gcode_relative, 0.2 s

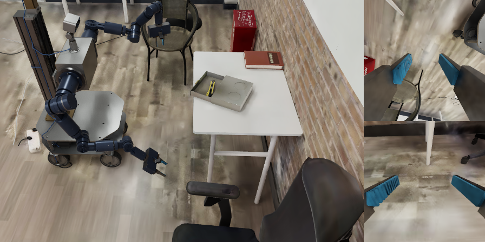R 635 -426 -447, 72 -2 -69, -4 -100 -1, 91. L 568 410 -8, 0 0 -100, -91 -41 0, 47. Base. Camera 778 -1788 1351, -1 71 -70, 100 2 0

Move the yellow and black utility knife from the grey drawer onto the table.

T1 G91 G1 X-0.1 Y0.3 Z-1.0
T2 G91 G1 X0.0 Y0.0 Z8.1 A0.0 B0.0 C0.0 S45.1
